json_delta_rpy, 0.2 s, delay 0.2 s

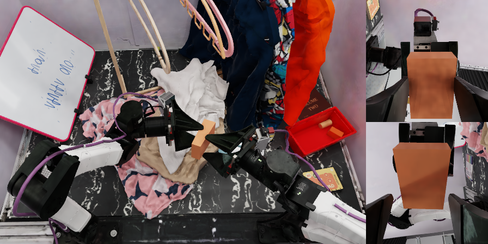R 175 -58 241, 69 72 -8, -16 4 -99, 78. L 219 -29 230, 9 -100 -4, 20 -2 98, 60. Camera -173 8 957, 51 0 -86, -2 -100 -1

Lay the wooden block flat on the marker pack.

{"right": {"position": {"x": 9.9, "y": -11.6, "z": -17.1}, "rotation": {"roll": -5.9, "pitch": 2.5, "yaw": -4.7}, "grip": 0.86}, "left": {"position": {"x": 10.2, "y": 15.8, "z": -7.5}, "rotation": {"roll": 4.2, "pitch": -4.5, "yaw": 2.9}, "grip": 0.52}}
